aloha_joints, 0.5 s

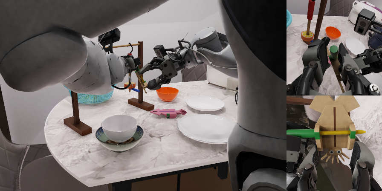R joints -90 -96 73 -118 -42 32 53, 406 27 194, 59 65 -47, -14 -50 -86, 60. L joints 43 -36 -18 -103 18 -14 12, 443 47 251, 52 -85 -7, -78 -51 35, 14. Camera -193 560 407, 71 -63 -32, -66 -75 0
[0.748, -0.627, -0.309, -1.795, 0.307, -0.240, 0.207, 0.11, -1.568, -1.671, 1.281, -2.054, -0.731, 0.565, 0.932, 0.50]

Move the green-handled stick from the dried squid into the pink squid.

[0.730, -0.591, -0.320, -1.827, 0.275, -0.240, 0.179, 0.00, -1.567, -1.670, 1.281, -2.055, -0.730, 0.566, 0.932, 0.38]
